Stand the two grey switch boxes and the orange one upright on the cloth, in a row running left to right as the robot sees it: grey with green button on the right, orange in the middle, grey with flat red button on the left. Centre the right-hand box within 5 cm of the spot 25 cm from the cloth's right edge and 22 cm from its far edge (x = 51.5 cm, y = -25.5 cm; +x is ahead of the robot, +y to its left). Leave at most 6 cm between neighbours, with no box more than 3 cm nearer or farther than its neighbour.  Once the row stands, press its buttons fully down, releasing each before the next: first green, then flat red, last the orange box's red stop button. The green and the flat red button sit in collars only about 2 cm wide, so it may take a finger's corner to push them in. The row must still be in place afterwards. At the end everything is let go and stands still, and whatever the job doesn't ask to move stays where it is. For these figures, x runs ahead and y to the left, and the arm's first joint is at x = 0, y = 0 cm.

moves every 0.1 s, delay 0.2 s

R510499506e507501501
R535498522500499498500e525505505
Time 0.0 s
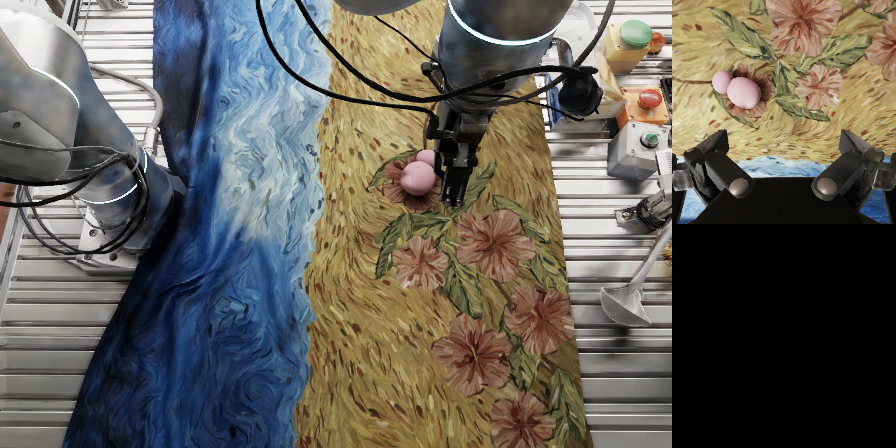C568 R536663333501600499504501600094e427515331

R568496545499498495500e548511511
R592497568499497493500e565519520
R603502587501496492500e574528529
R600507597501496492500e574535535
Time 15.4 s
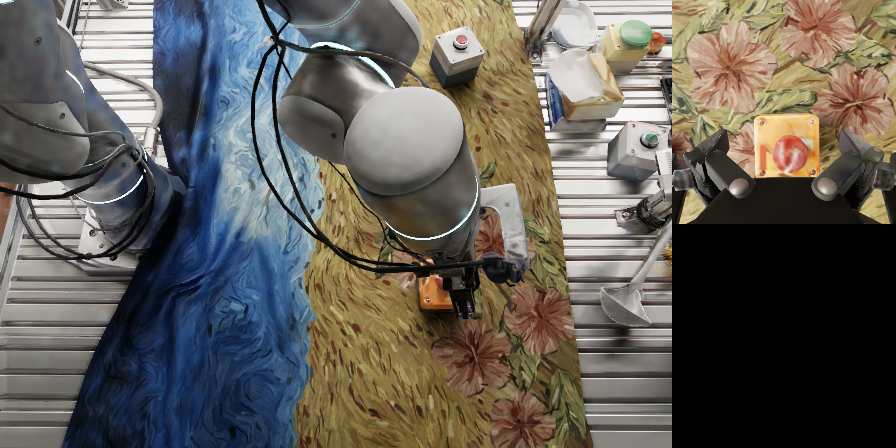C568 R548688302534594500500500600094e452522340

R497497498
R497500499
R498500500
hold
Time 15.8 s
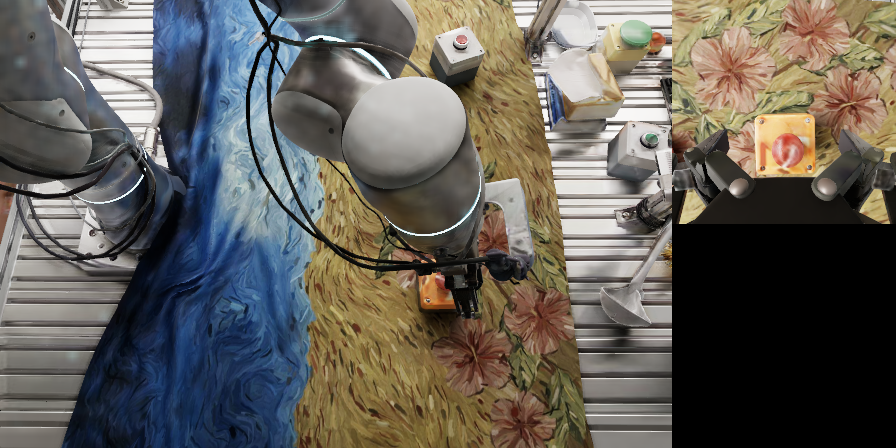C568 R548685302534594500500501600094e449521340

R498500499
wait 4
R504501508501499500500e502501501
R516502533502496502500e505503505
R532503567504492505500e511506510
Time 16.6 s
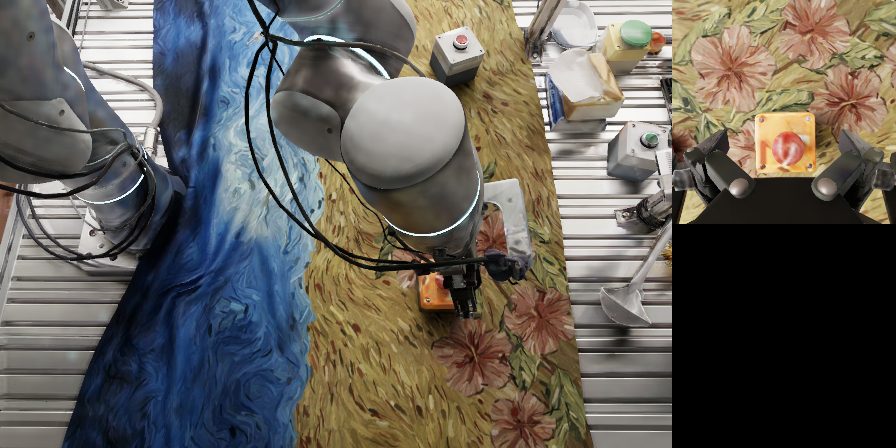C568 R548685302534594500500500600094e449521340

R543503602504486507500e516508517
R543501626503483509500e519511522
R535500642502482510500e520513525
R524498649500483510500e520515528
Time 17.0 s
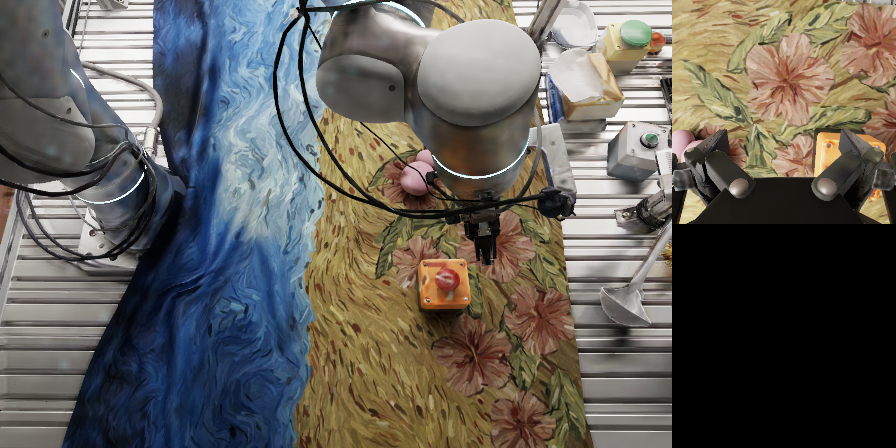C568 R557687328523597507491495599094e453523344

R512495646498484509500e518515529
R501492638496486507500e516515529
R494489622496489505500e513515526
R490489602496491504500e511513523
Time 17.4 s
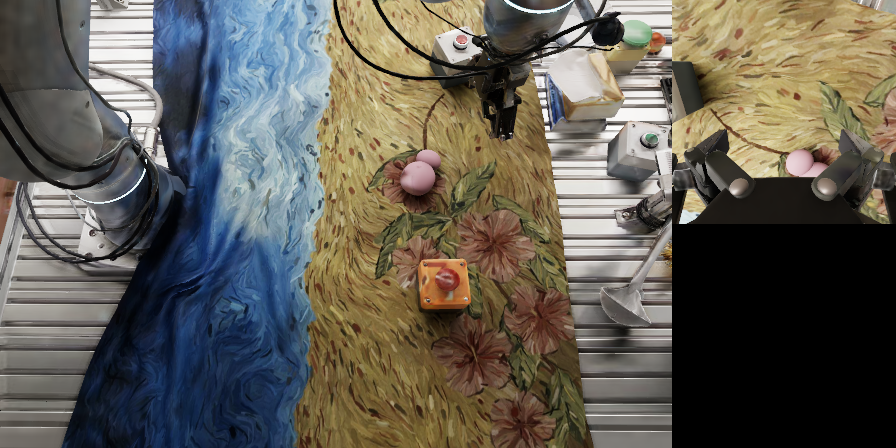C568 R562688380506600506473495596094e460528354

R491490576497493502500e508511518
R496492548499496500500e505507511
R499496522e502503505
R501499506
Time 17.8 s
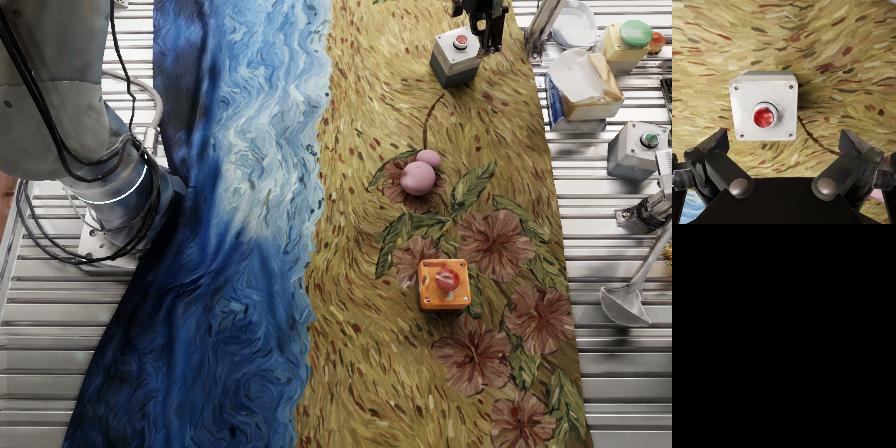C568 R557684415500600500464500593094e463533362

hold
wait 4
R500506501
R499512501
R497516500
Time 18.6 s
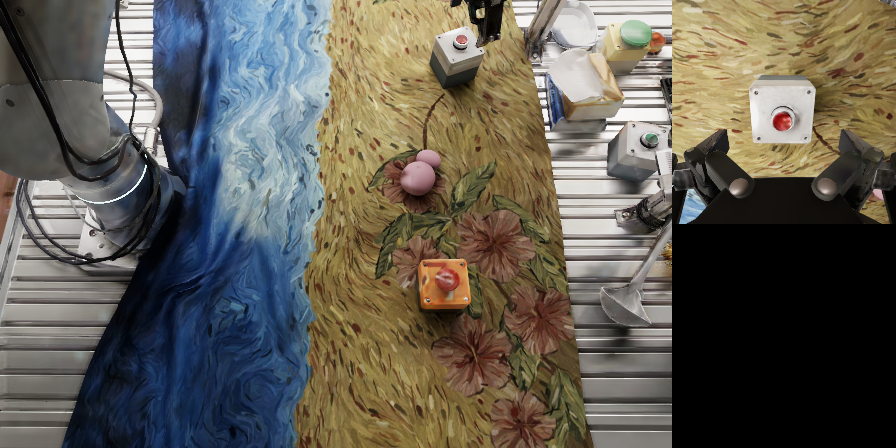C568 R557684418500600500463500593094e464533364

R496518499
R496518499
R497513499
R497513499
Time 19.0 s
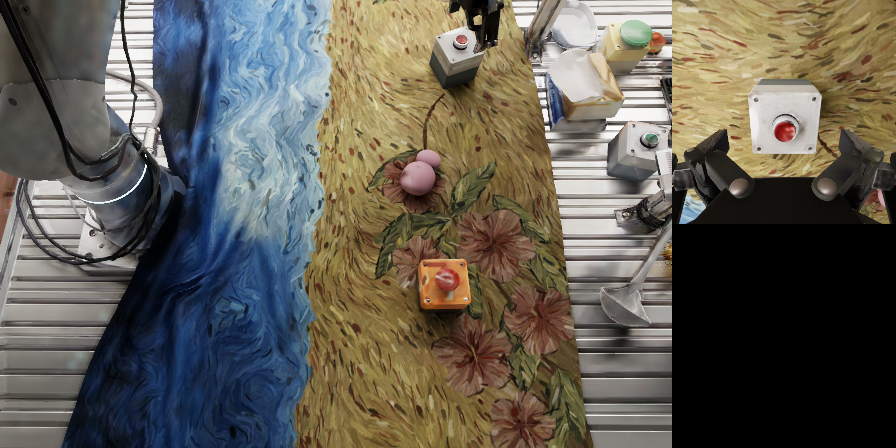C568 R557689419501600501463499593094e466535365

R499513499
R498514498
R498513498
R498511499
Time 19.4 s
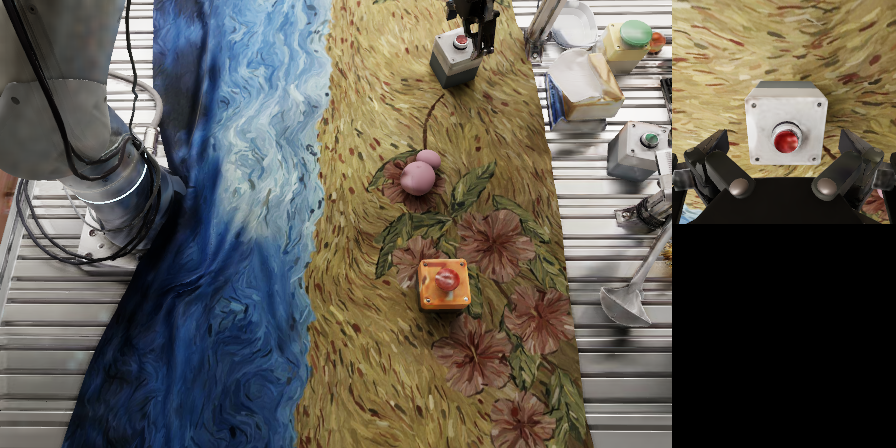C568 R557693419501600501463499593094e467537366

R498509499
R498508499
R499506499
R499504499
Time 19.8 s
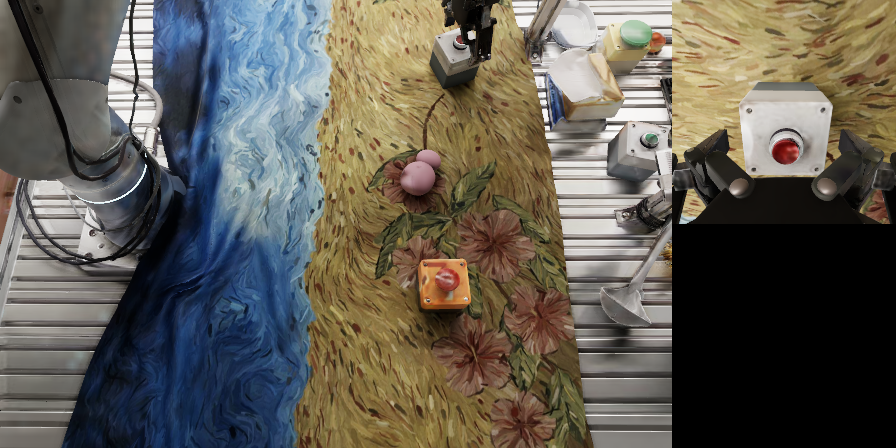C568 R557697419500600501463500593094e469538368

R499503499
R499502499
R499502499499499500460
R499501499499499500460
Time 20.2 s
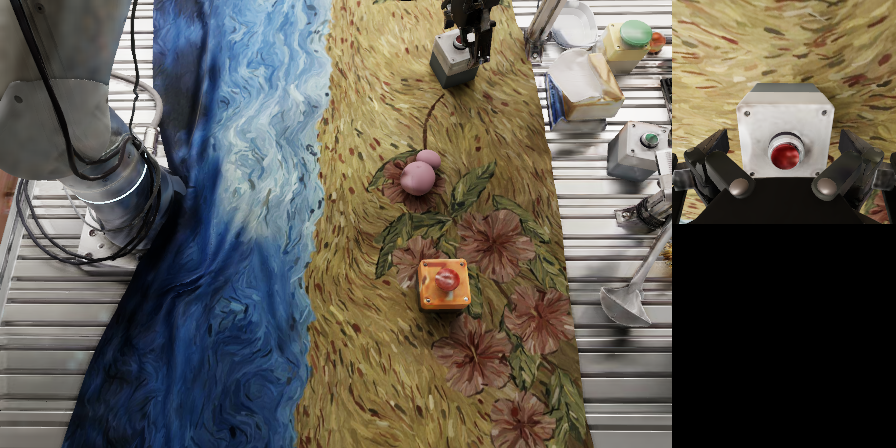C568 R557698418500600501463500593094e469539368

R499501500500499500460
R499500500500500500460
R499501500500500500460
R499501500500500500460
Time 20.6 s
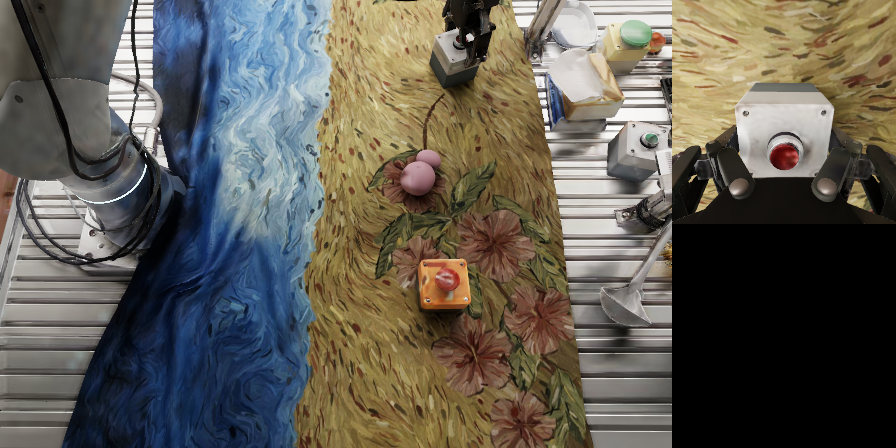C568 R557699418500600500463500593075e469539368

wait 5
R499495499
R499489499
R500483501
R503481503
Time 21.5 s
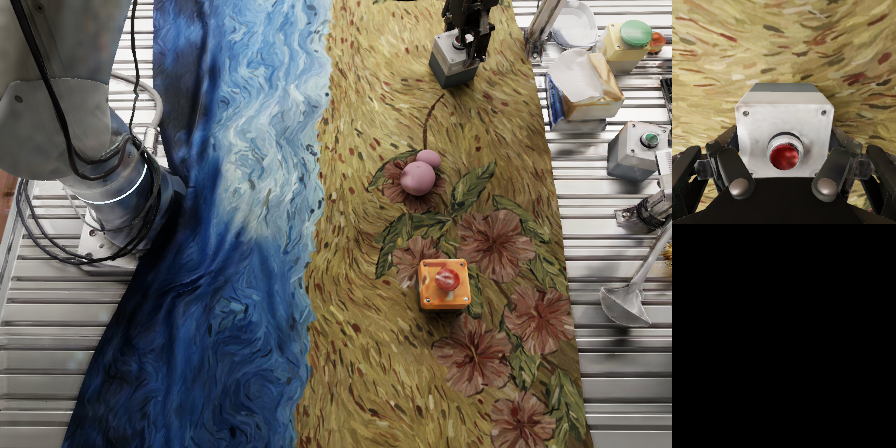C568 R556698418500600500463500593075e469539368

R503480504
R503486504
R503492504
R502497503
